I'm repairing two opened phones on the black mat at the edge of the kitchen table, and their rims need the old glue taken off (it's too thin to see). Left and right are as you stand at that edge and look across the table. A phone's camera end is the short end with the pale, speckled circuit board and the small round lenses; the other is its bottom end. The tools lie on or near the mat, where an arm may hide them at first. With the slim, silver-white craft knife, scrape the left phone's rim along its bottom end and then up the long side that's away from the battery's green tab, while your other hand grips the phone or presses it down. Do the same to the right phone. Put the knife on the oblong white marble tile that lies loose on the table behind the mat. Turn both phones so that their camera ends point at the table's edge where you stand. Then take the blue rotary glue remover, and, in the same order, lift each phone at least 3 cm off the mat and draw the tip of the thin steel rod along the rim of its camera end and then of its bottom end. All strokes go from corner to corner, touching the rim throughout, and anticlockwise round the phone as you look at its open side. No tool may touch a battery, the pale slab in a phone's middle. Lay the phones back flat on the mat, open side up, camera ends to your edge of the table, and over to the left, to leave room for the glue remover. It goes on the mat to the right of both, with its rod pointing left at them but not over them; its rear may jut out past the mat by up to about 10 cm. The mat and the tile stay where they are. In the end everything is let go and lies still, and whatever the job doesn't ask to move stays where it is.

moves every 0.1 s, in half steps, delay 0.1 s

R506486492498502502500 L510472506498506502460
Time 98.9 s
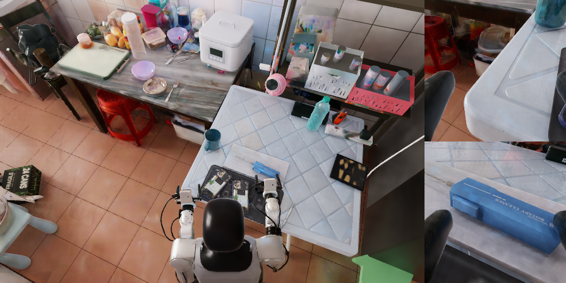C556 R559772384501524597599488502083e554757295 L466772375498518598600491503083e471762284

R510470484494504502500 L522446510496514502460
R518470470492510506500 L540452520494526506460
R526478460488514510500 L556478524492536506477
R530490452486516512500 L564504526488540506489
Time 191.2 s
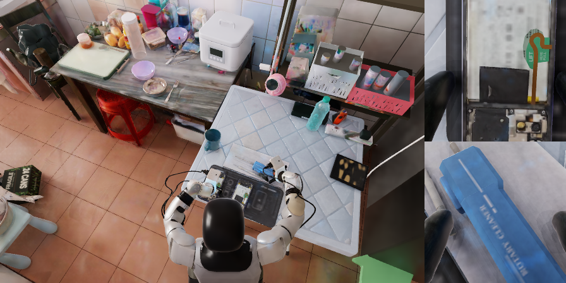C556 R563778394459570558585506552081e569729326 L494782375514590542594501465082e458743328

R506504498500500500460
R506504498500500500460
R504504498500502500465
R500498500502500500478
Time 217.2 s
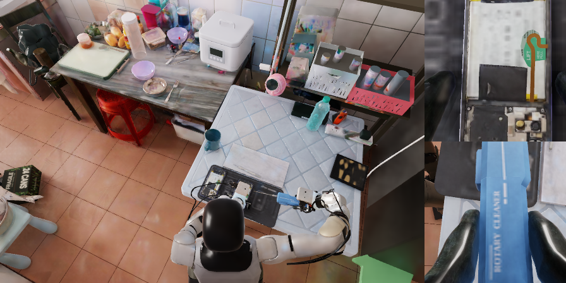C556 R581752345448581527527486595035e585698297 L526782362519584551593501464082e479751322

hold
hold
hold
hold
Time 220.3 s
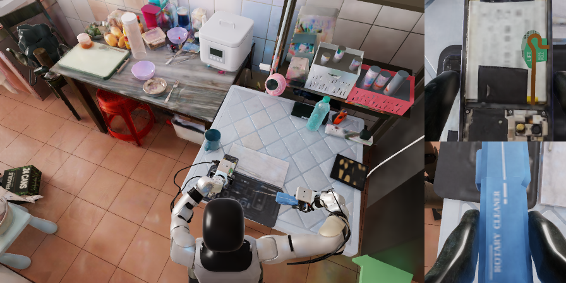C556 R577752347448581527528486595035e585698298 L509772389525574563593500463074e466741332

R440514520 L504470518510498496490
R436516524 L506470516510498496490
R442512522 L506470516510498496490
R440514522 L504476512508498496490
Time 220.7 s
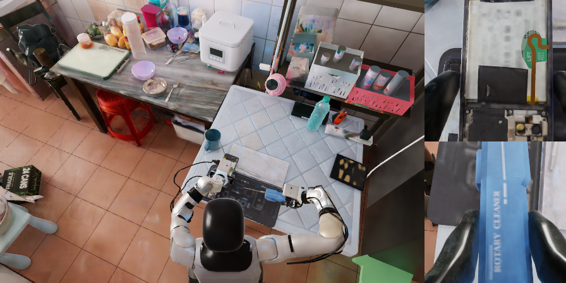C556 R567754351448581527527486595035e585699298 L510770390525572565593501464074e466740332

R434514524 L504482508
R440512522 L504488504
R440512520 L502494502
R438512524500502500490
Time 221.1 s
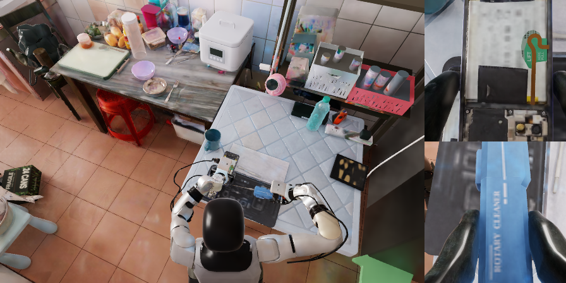C556 R557756355449582527528486595035e586703301 L510768391526570566593500464074e466740332

R440510520
R452512518
R458510518
R458510518
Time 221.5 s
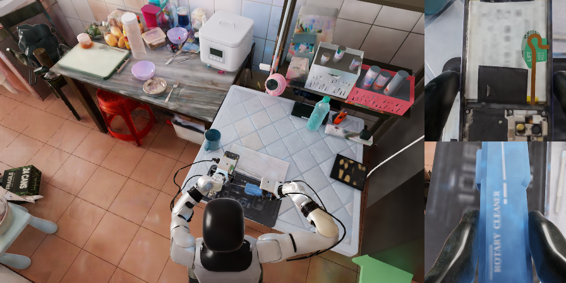C556 R547758359448581527529487595035e586709305 L510768391526570566593500464074e466740332

R468510512
R474508510
R478506510
R478504510
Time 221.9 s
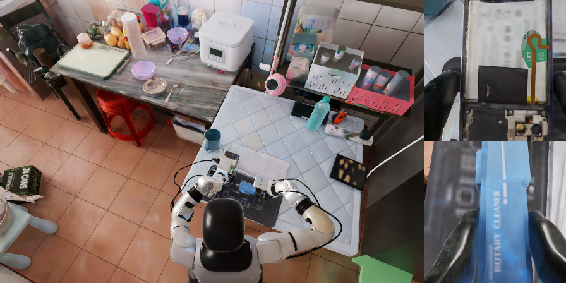C556 R543759361449581527530487595035e585713308 L510768391526570566593500464074e466740332

R480502510
R480502510
R480502510
R484502510
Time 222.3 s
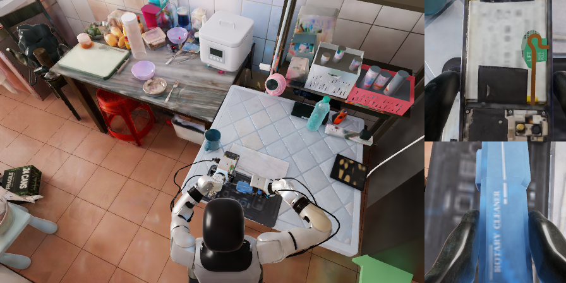C556 R540760362449582526529488595035e584714311 L510768391526570566593500464074e466740332

R488500508
R492498506
R494496504
R492494504
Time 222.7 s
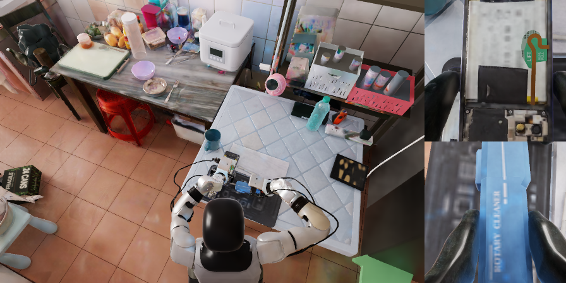C556 R539761363449582526529488595035e584715312 L510768391526570566593500464074e466740332

R492494504
R492494504
R494496504
R496496502
R496496502
R496498500
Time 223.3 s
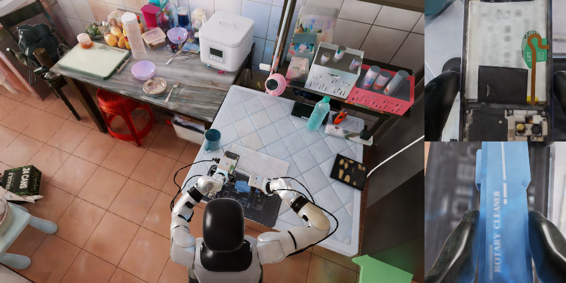C556 R539761363449582527529487595035e584715312 L510768391526570566593500464074e466740332

R498498500
hold
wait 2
R500506500502500498490
R500510498
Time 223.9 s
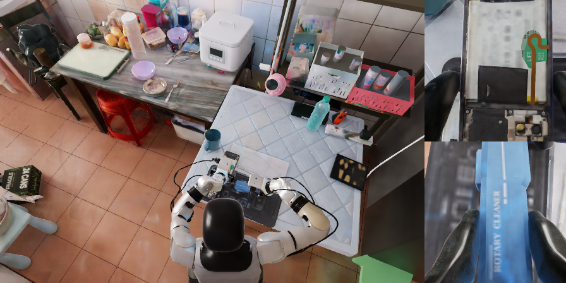C556 R539760363449581528528486595035e584716312 L510768391526570566593500464074e466740332

R500512498
R500514498
R500516500
R502518500
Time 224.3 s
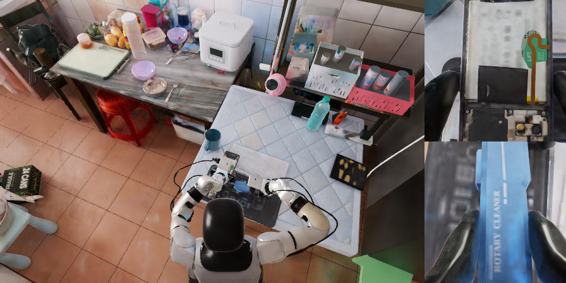C556 R538762363449581528527484595035e584716312 L510768391526570566593500464074e466740332

R504514500
R504510500
R506506496
R508506494
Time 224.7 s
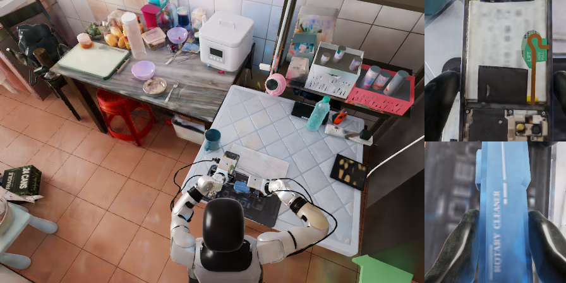C556 R538763363449581528528484595035e584717312 L510768391526570566593500464074e466740332

R510506492
R512504490
R518504488
R524504488
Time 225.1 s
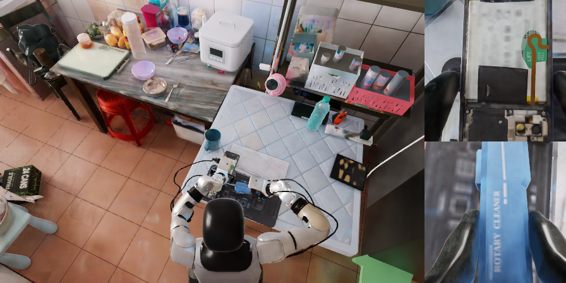C556 R540763362449581529528484595035e584716310 L510768391526570566593500464074e466740332

R526506488
R526506488
R528504488
R528504488
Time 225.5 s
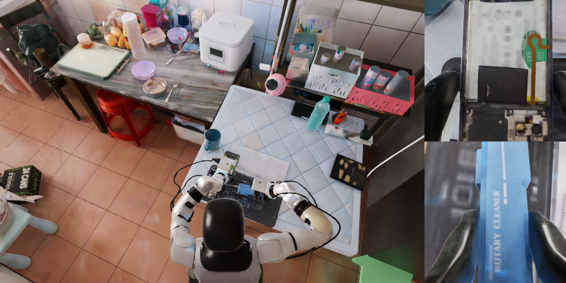C556 R544764361449581529527483595035e585715308 L510768391526570566593500464074e466740332

R528504488
R526504490
R528504490
R528504488
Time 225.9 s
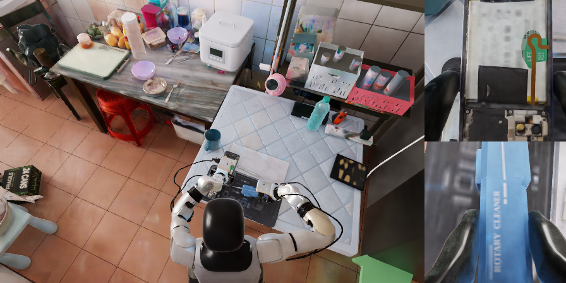C556 R548764359449581528527483595035e586713305 L510768391526570566593500464074e466740332

R530504488
R528504490
R526504492
R522504496
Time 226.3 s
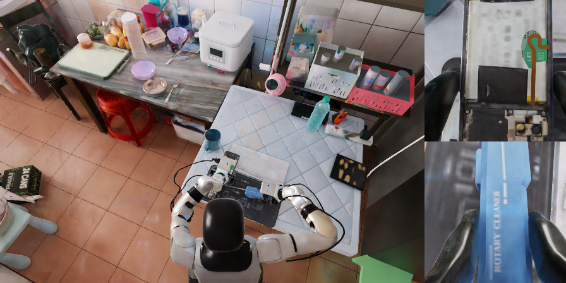C556 R551764357449581528526484595035e586711303 L510768391526570566593500464074e466740332

R516504498
R512504498
R508486494
R508470490
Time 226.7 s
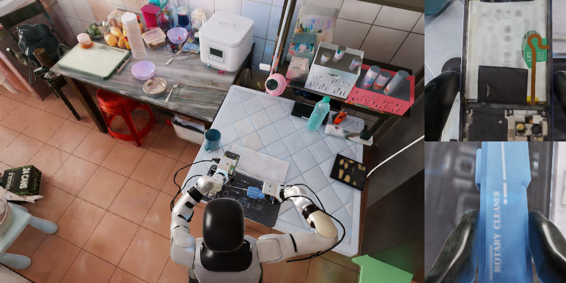C556 R553764357449581529527483595035e587710303 L510768391526570566593500464074e466740332

R534468498498508500490
R556480506498510504490
R568488514500512504490
R558484538502514504490
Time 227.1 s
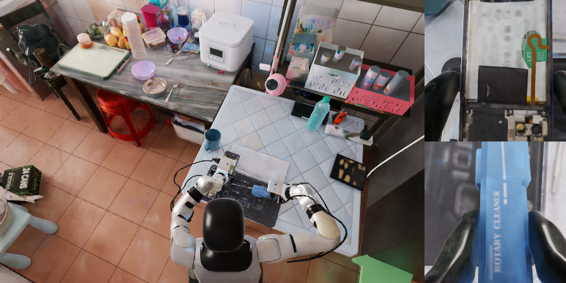C556 R561759358450581530530484594035e586708302 L510768391526570566593500464074e466740332

R544480558500518504490
R538480568500520502490
R532488562496520500490
R520494554496518500490
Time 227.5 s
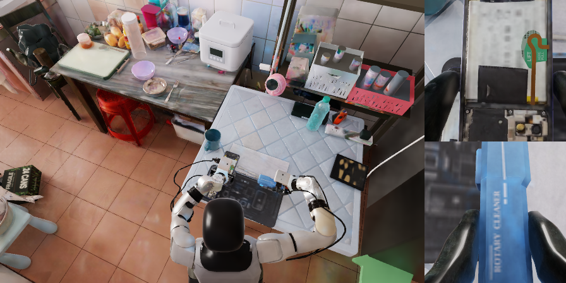C556 R565755369450579536538483591035e585712307 L510768391526570566593500464074e466740332

R512496546496516500490
R512500534494512498490
R508502526494510498490
R506504522496508498490
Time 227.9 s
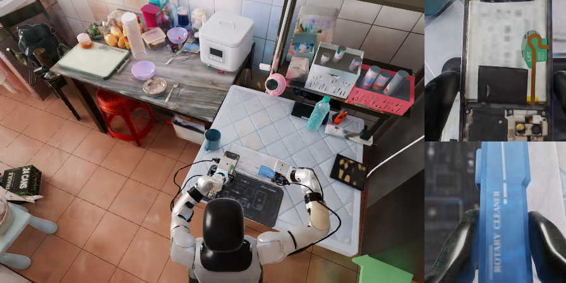C556 R564754377452579538543483589035e583715313 L510768391526570566593500464074e466740332

R504504516496508498490
R502504514498506500490
R502502514498506500490
R500502516498506500490
